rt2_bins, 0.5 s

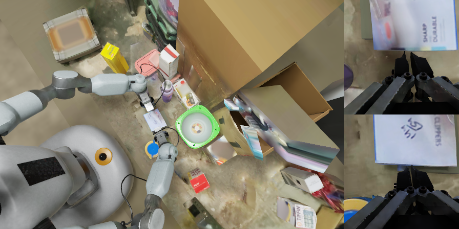R 435 -34 54, 10 52 -85, 98 -20 -1, 4. L 473 104 59, -6 -36 -93, -98 18 0, 6. Camera 434 -171 1361, 10 13 -99, 81 -59 1

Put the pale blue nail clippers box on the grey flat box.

0 138 116 127 128 129 124 243 140 114 128 128 128 124 239
